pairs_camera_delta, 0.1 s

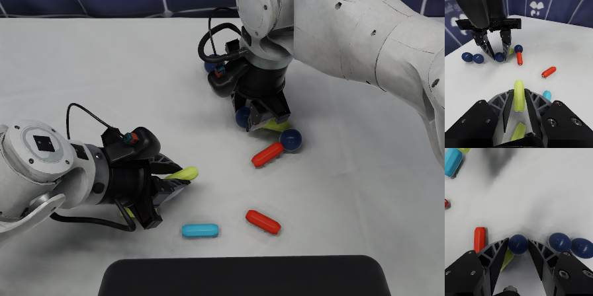R 40 -52 962, -16 54 82, -50 -77 41, 34. L -64 42 867, 64 6 77, 44 79 -43, 19. Camera 854, -2 -46 -89

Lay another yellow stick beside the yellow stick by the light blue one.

R: position x=+0 y=+0 z=+0 grip=-13 | L: position x=-11 y=+5 z=-4 rotation rx=+0.0 ry=+0.9 rz=+4.0 grip=-13
